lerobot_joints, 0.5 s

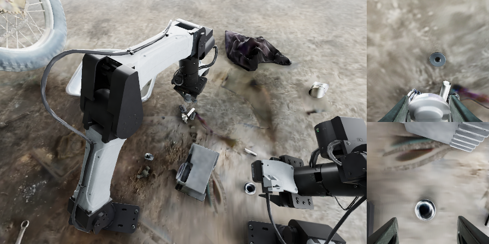R joints -2 56 39 -74 -30 -94, 123 -172 110, 0 50 -87, 100 3 2, 54. L joints -27 137 121 -75 0 -5, 411 44 58, -1 1 -100, -37 -93 -1, 38. Camera 52 -2 562, 44 10 -89, 11 -99 -5
{"right_j1.pos": -1.6, "right_j2.pos": 56.4, "right_j3.pos": 38.8, "right_j4.pos": -73.6, "right_j5.pos": -30.1, "right_j6.pos": -93.9, "right_grip.pos": 55, "left_j1.pos": -27.3, "left_j2.pos": 136.7, "left_j3.pos": 121.3, "left_j4.pos": -75.3, "left_j5.pos": -0.3, "left_j6.pos": -5.2, "left_grip.pos": 38}

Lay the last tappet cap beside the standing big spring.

{"right_j1.pos": -1.6, "right_j2.pos": 56.4, "right_j3.pos": 38.8, "right_j4.pos": -73.6, "right_j5.pos": -30.1, "right_j6.pos": -93.9, "right_grip.pos": 55, "left_j1.pos": -27.4, "left_j2.pos": 135.6, "left_j3.pos": 120.7, "left_j4.pos": -74.9, "left_j5.pos": -0.6, "left_j6.pos": -5.5, "left_grip.pos": 27}
